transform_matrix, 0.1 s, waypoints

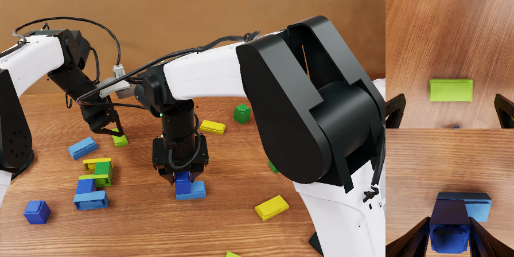R 345 -23 50, 1 1 -100, 2 -100 -1, 33. L 534 138 57, 14 -39 -91, -94 -35 1, 93. Camera -56 -36 543, 75 -3 -66, -6 -100 -3
right matrix: 1.000 0.015 0.009 0.345 0.015 -1.000 0.008 -0.023 0.009 -0.008 -1.000 0.050; gripper: 0.033
left matrix: 0.321 -0.937 0.140 0.534 -0.851 -0.350 -0.391 0.138 0.415 0.007 -0.910 0.057; gripper: 0.093

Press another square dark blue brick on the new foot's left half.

right matrix: 1.000 0.024 -0.019 0.345 0.024 -1.000 -0.007 -0.023 -0.019 0.006 -1.000 0.051; gripper: 0.048
left matrix: 0.314 -0.937 0.152 0.534 -0.849 -0.349 -0.396 0.138 0.424 -0.005 -0.905 0.048
